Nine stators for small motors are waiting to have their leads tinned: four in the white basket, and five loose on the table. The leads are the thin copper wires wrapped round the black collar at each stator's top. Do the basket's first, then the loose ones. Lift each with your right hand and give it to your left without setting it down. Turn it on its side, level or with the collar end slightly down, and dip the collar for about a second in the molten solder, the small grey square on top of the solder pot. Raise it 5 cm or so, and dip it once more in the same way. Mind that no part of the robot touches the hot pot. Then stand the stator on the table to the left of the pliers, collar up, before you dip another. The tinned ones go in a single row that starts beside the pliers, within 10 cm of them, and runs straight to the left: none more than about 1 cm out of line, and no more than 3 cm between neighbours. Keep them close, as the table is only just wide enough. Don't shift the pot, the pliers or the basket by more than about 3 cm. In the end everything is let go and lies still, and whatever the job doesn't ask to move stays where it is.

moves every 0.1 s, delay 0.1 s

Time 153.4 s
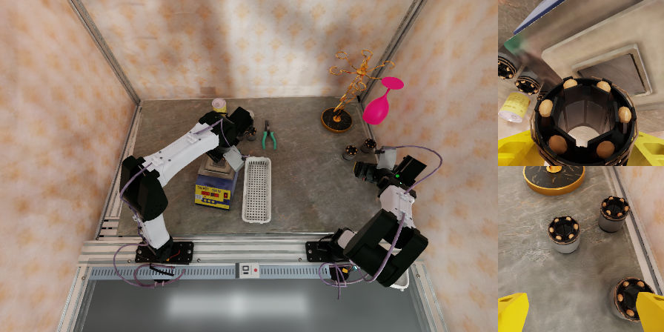C561 R616684351511563577599498487078 L473673362479590539431515429050

R530525490495515499500 L482483501510503512490
R523522491496512499500 L483482502510502511490
R518522490496511500500 L483483501509502510490
R516523489495510501500 L483484500508502510490
R516524489494510501500 L483484499507502509490
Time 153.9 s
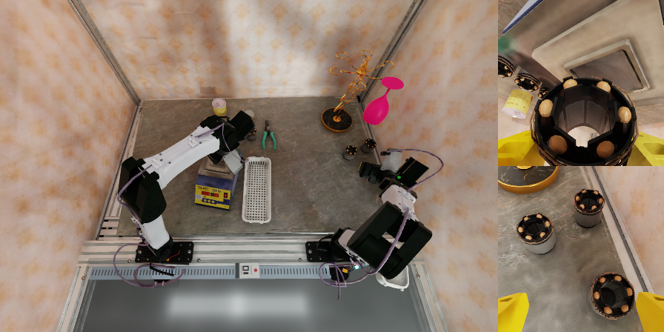C561 R623686350519563575597497477078 L473673362476587542428513432050

R516524489494510502500 L484484499507502509490
R516524489494510502500 L484485499507502509490
R516524488494510502500 L484485498507502509490
R514521489495509501500 L484484499507502509490
R511519490496508500500 L484483500508501508490
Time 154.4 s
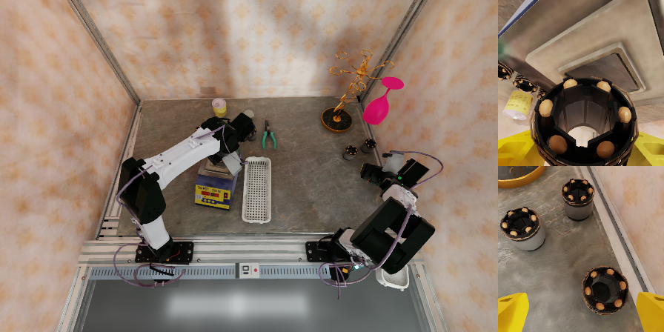C561 R625689349521565573596499473078 L472674361475587543426512433050

R510517491496507500500 L484482501508501508490
R509518491495506500500 L484482501508500508490
R508518491495506500500 L484483500507500508490
R508518491495506500500 L486485501506500507490
R507515491496505501500 L488489501505500506490
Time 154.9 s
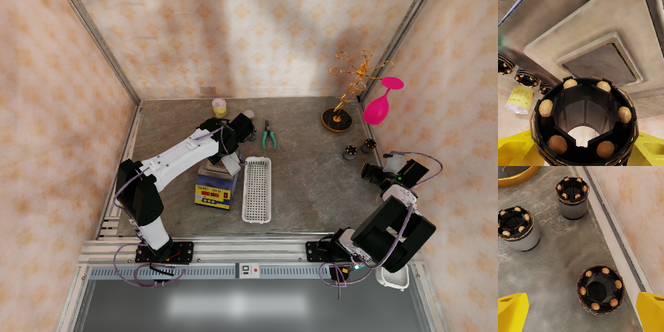C561 R626691349523566572595498470078 L471672361474585546426513434050

R505509494498504500500 L491495501503500505490
R503503498 L494499501501500504490
L497500501
hold
hold
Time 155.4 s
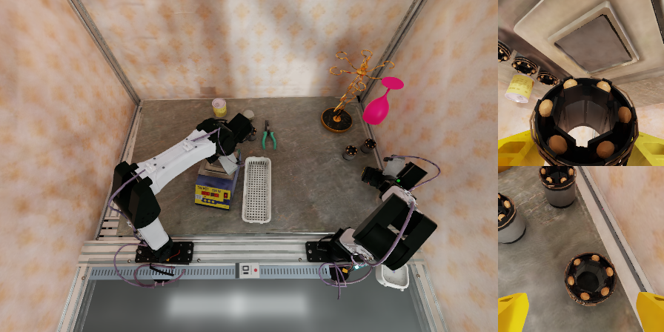C561 R628694347527568569594497466078 L469669362471582550425512435050

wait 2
L499513500498497501490
L499525501496495503490
L498533501494494504490
L499540501492494505490
L499535500493495505490
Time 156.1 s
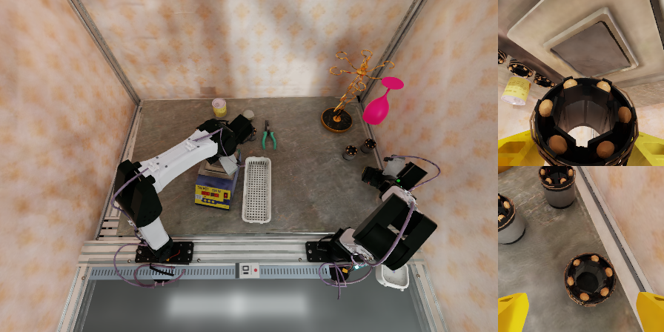C561 R628694347527567569594497466078 L469672362468582548425509434050

R499500499 L500525500495496503490
R502505504498498502500 L500516500498496501490
R505508508496497503500 L500512500498497500490
R507511513495497504500 L500512500498497501490
R511504518496496502500 L500511500498497501490
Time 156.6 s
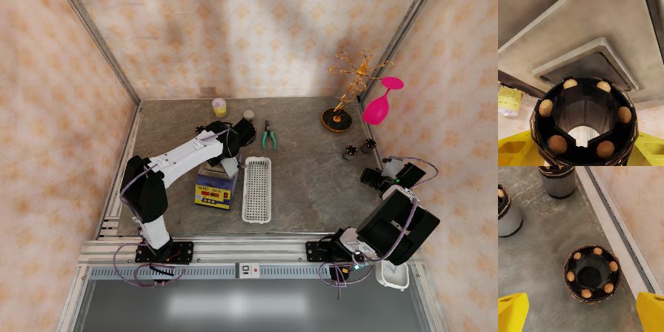C561 R628698347524571566594500466078 L469677362465583544426505432050

R510502517497496501500 L500510500
R507504514497495501500 L500508500
R502506510496495501500 L500505499
R501506508496495501500 L500504499499500500490
R500501507498495500500 L500489499502503498490
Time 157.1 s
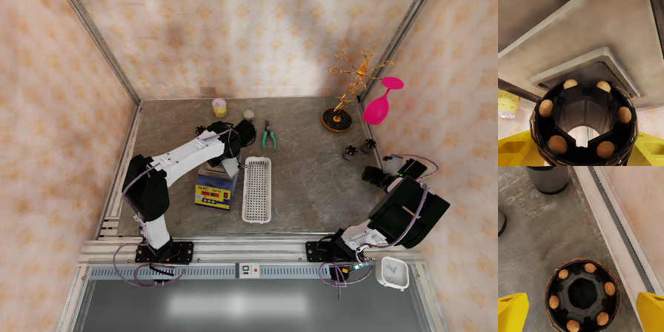C561 R632703350521575563594502467078 L469678362464583544427505431050

R500498506499496499500 L500474499504506496490
R499496505499496499500 L500474499504505496490
R499496506499497499500 L500460498507507494490
R499495505500497499500 L500448498510508492490
R499495505500497499500 L500448498510508492490
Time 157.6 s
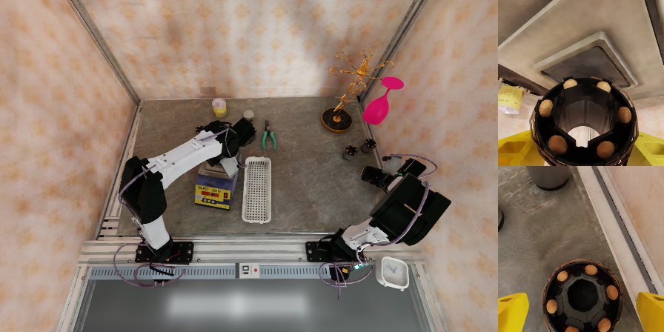C561 R632704351520576562595502468078 L468675361467582546426507433050

R500496504 L501455499509507493490
R500497503 L502463501508505494490
L503487502503501497490
R498502500 L502504503500498499490
R498502499 L502519503497496501490
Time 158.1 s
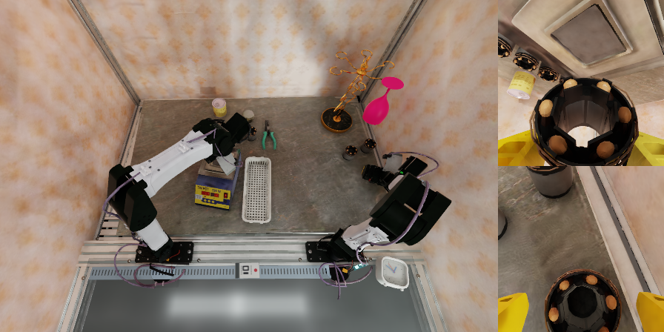C561 R632702352520575563595500470078 L468667361471581551424513437050

L502533503494494504490
L502529502495495503490
L501524501496496502490
L500517500497497501490
R500500500500500501460 L501511501
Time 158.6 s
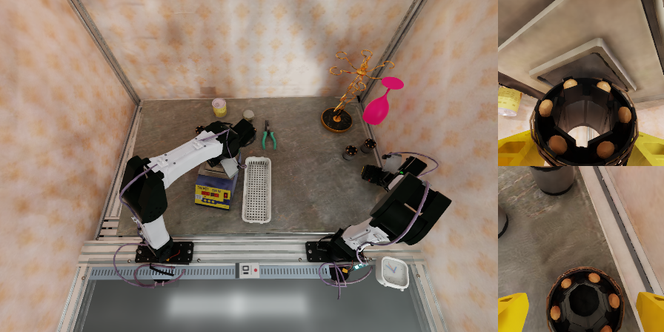C561 R632703352519576563595501470078 L468677361465583544427505432050

R500500500500500500460 L501510501498499501490
R500500500500500500460 L501507500
R499500500500500501460 L501506500
R499500500500500501460 L501505500
R499500500500500500460 L501505500
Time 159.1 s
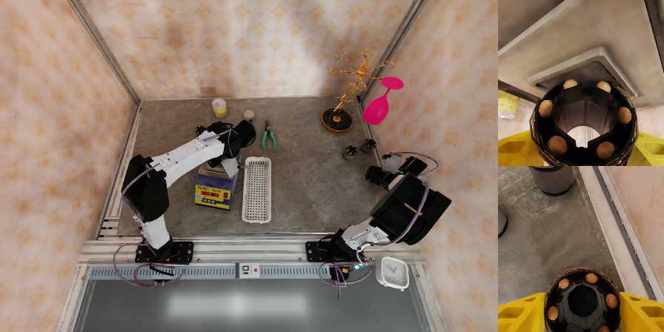C561 R632703352519576563595501470049 L468678361464583543427504431050

R499492500502501499490 L501505500
R499483499504501498490 L501504500
R497471493508503495490 L507494500500502495490
R494458488512504492490 L512485500502505490490
R488452482515504491490 L509478505503504484490
R486451481516503492490 L506471509504502478490
R488462484514503494490 L504468510504502477490
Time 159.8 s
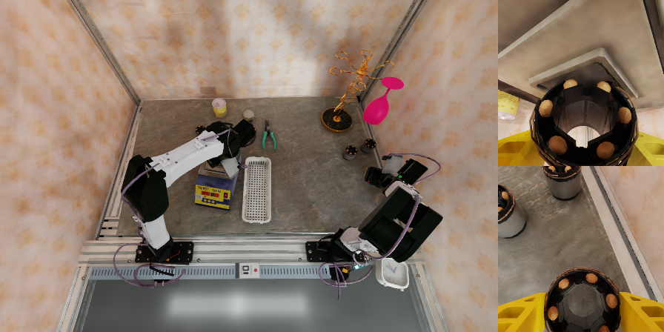C561 R627695347523571567595498469049 L469678362467584543428506431050

R480471489511497498490 L501468513505500476490
R470478494509491501490 L501473514505499476490
R466480497508488502490 L503477514504499476490
R462479501508485500490 L501477517504498473490
R460479506508481499490 L500476518505498470490
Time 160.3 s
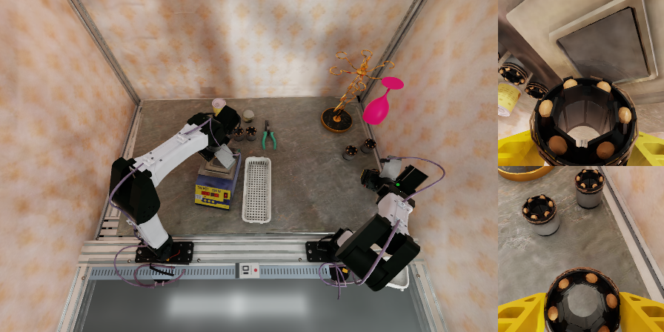C561 R618687343517565574597503475049 L465676366481590539436519426050

R457479509508479498490 L499474521505497468490
R457479509508478497490 L500473521506497467490
R457477510508478497490 L504473522507497466490
R458475511509478496490 L506472523508497465490
R459473512510478496490 L506470524508497464490
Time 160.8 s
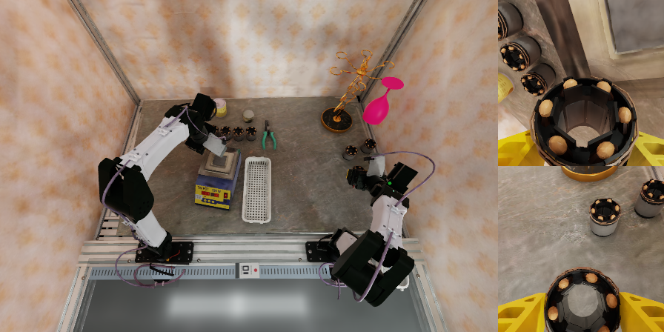C561 R601684344496564577600506501049 L458676373501594535454532417050

R461470513511478496490 L505468525509496463490
R461466515513478496490 L505468526510496463490
R461463516513477496490 L506469527510496464490
R460463517514477497490 L507470528510496464490
R459464516513477498490 L506470530511497464490
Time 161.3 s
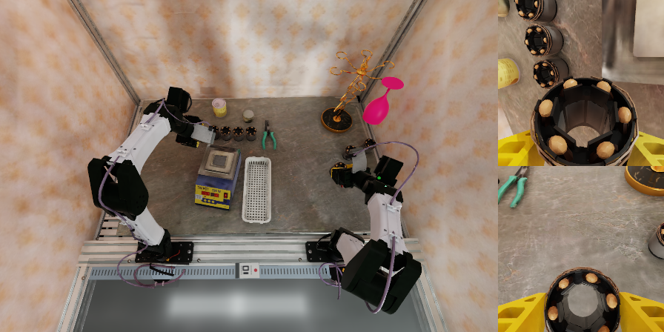C561 R584681347473562574595507529049 L451675381525589537479542412050

R458468516512477499490 L505475532510497464490
R457471515511477500490 L503480533509497464490
R456472514511477501490 L504480535510498463490
R456471514511477502490 L504477536511499463490
R456470513511477502490 L502477536512499464490
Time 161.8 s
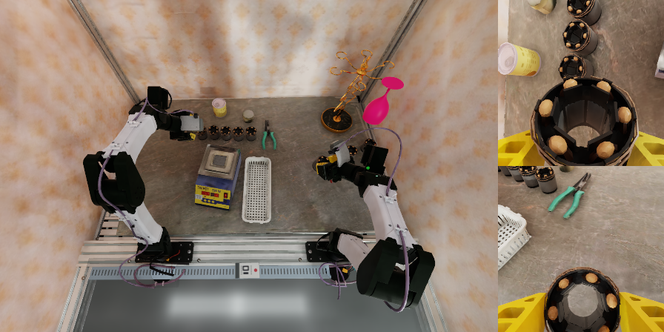C561 R567676351451559565583507556049 L445676390546577543507545411050

R455470513511477503490 L499478535512498466490
R454471512510476503490 L495481533511497467490
R454472511509476504490 L493484532510497468490
R454473509508476505490 L492485532510497468490
R454474507508476505490 L492486531509497468490
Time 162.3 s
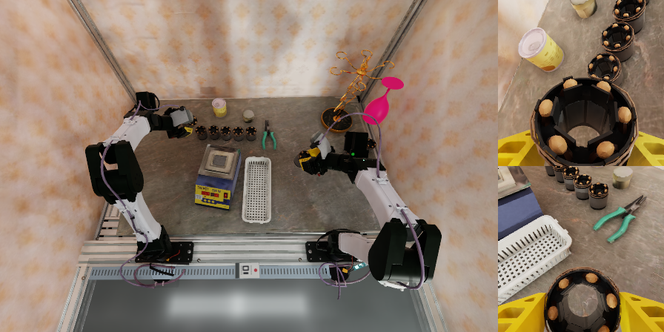C561 R549673354433556548562508578049 L438681401560562551535538414050

R454475505507476506490 L492483531510497467490
R454476504506476506490 L492480532512498467490
R455476505506476506490 L493479530515500469490
R455477505505477506490 L494479527517501471490
R460477504505479506490 L500487514511503477490
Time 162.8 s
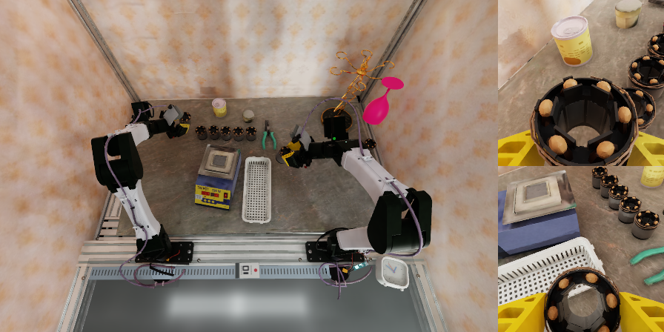C561 R532670357420554526537510592049 L431691413566543561559520422050

R464479503505481505490 L506495501506505484490
R469480502505483505490 L509498493502507489490
R479482501505488505490 L509490494505508492490
R479482501505488506490 L509493494506508493490
R478482501504487506490 L509496493506508493490
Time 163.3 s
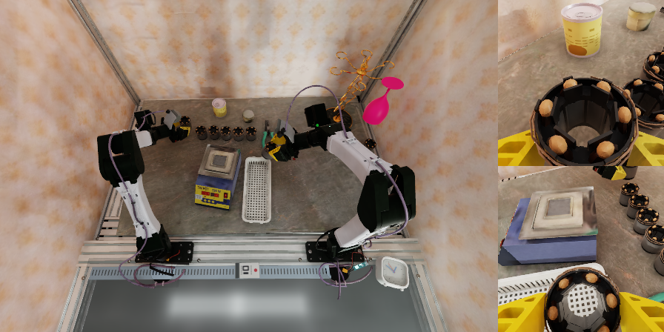C561 R520667360416553511519509598049 L430699414568539562566505425050

R474481504505487506490 L509499493505509493490
R477481502504488506490 L508496494506509494490
R483482499504490506490 L508491496508509494490
R487483500504492506490 L508486496509508494490
R489484500504493506490 L508485496509508494490
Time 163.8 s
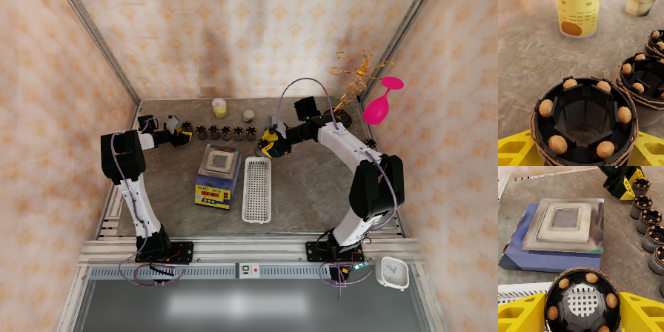C561 R513666362415552503507506600049 L430707412569542560566499425050

R489485500504494506490 L508486496509508494490
R489485500503494506490 L508486498509509495490
R490484500503494506490 L508486498510509495490
R490484500503495506490 L507484498510508495490
R492484499503496505490 L507484498510508495490
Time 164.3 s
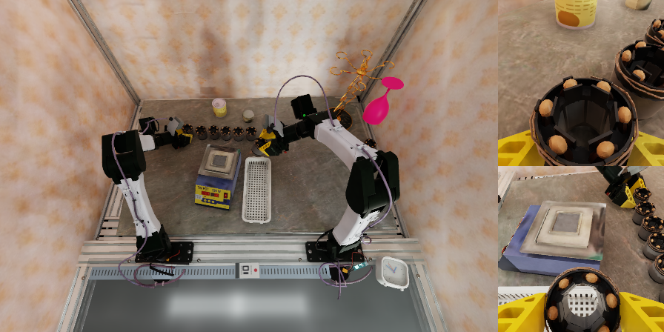C561 R511665363415552500503505600049 L430710411569542559566496425050

R494485498503496505490 L507484498510508495490
R494485498503496505490 L508484498510508495490
R495486499502497505490 L508484498510508495490
R495487499502497505490 L507484498510508495490
R496488499502497505490 L507484498510508495490
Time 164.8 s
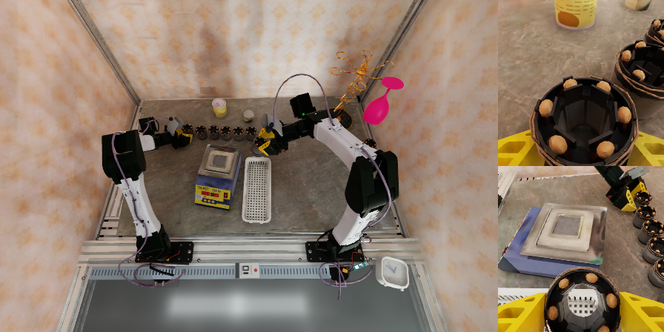C561 R510664363414551500502504600049 L430710411569542559566496425050

R497492498501498504490 L507484498509508495490
R498495499 L506484499508507496490
R499497500 L505485500507506497490
L503488500505504498490
L502491500504503499490
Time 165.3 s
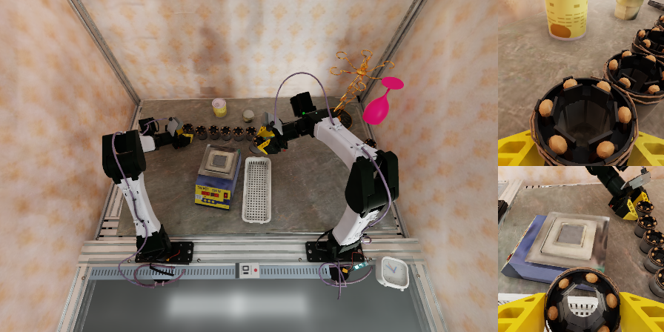C561 R509662363412548498499503600049 L432708410574536557562497422050

L501493501
L500495501
L499497501
L499497502
L499497502
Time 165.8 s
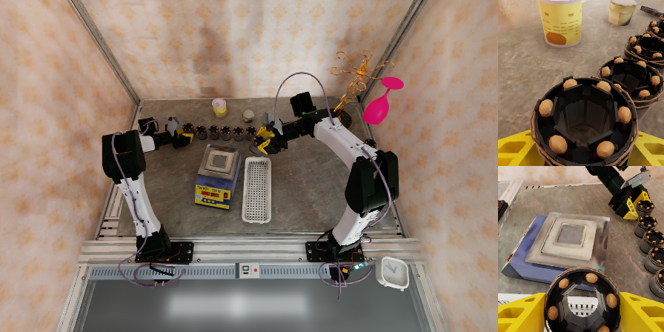C561 R509662363412548498499503600049 L433706410576534556560499420050

L499497502
L499497502
L499497502
L499497502
L499497502
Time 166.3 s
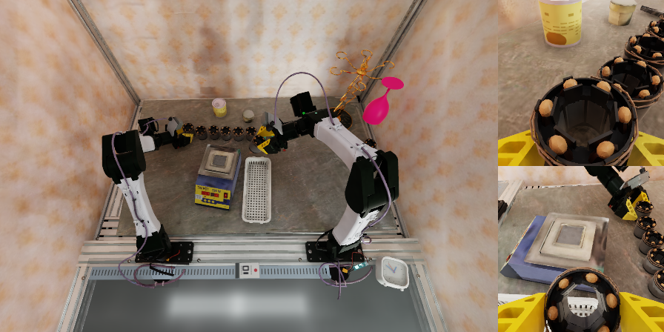C561 R509662363412548498499503600049 L433706410576534556560499420050

L499497501
L499497501
L499501501499499500490
L499505500
L500508499498499500490
L500512499497499499490
L500511499497499499490
L500511499497499500490
L500511499497499500516
L500511499497499499516
L500511499497499499515
L500513497496499499500
L500515496495499499500
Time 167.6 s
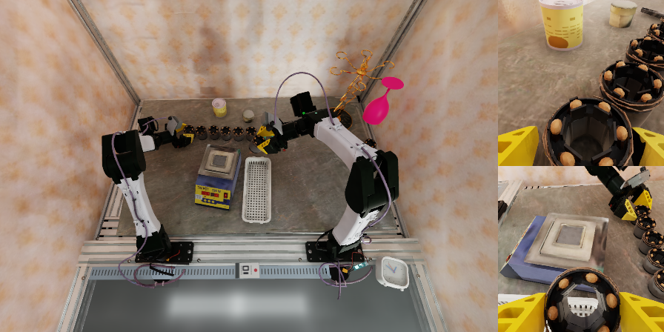C561 R509662363412547498499503600049 L432705411575533557560500420065

L500514496495499499500
L494509492496498500500
L488503488497496500500
L481494478495494500500
L477485470494493499500
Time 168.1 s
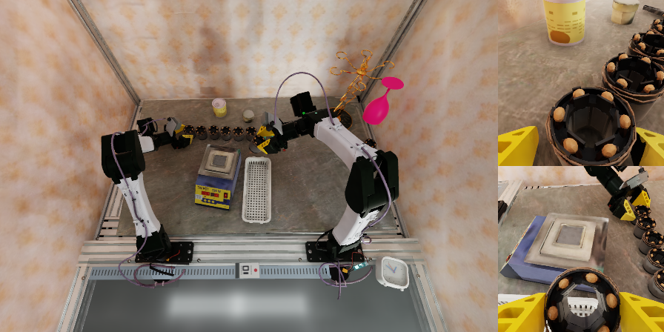C561 R509662363412547498499503600049 L430708409575534557561498421065

L480473473496493500500
L494458478500498503513
L509454479501502505513
L519456476501506506506
L517469477499505505500
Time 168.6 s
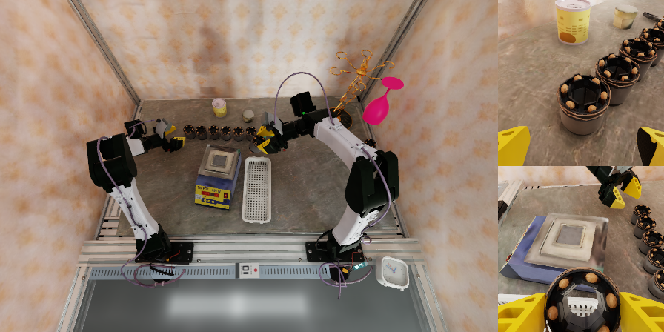C561 R509662363412547498499503600049 L424698402571535561566498425077

L526477474496507505500
L533482470493509506500
L539479467491510507500
L531481471493508506500
L529478474495508507500
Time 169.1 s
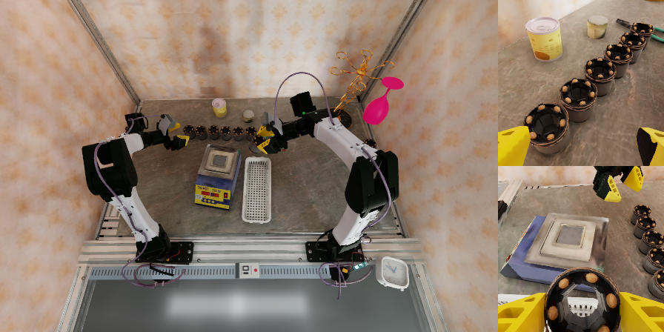C561 R509662363412547498499503600049 L433688396575540553558500418077

L528476475496508508500
L533470475497509509500
L527471480499508508500
L528471479500508508500
L529475476500508509500
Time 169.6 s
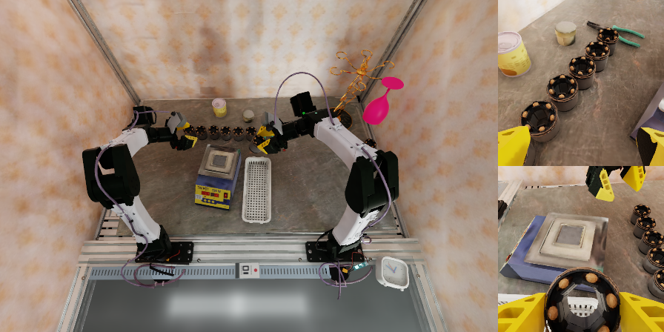C561 R509662363412548498500503600049 L444681389578546543549501413077

L535475473499509510500
L529476477500508508500
L528475478501507507500
L529477477501507507500
L535477474501508508500
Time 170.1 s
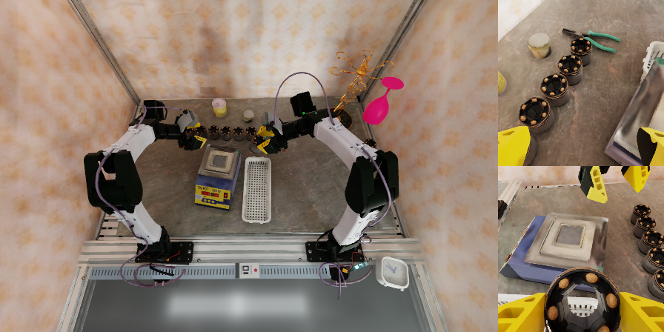C561 R509662363412548498500503600049 L456675384579551535539503408077

L530478477502508507500
L529479476502507507500
L529482474500506508500
L533483471500507509500
L526484475500505508500
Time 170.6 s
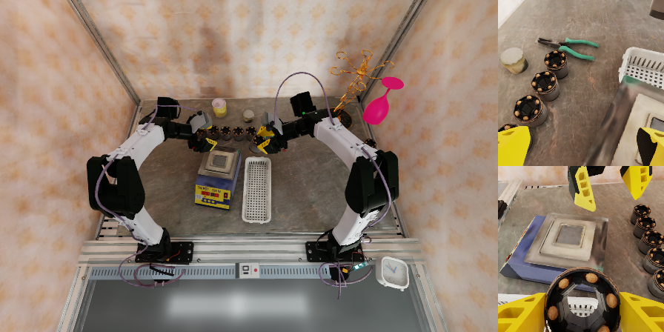C561 R509662363412548498500503600049 L469671377579555527528506404077

L525486475499504509500
L526488474497503510500
L528489473496503511500
L534487473497505509500
L534488476497506506500
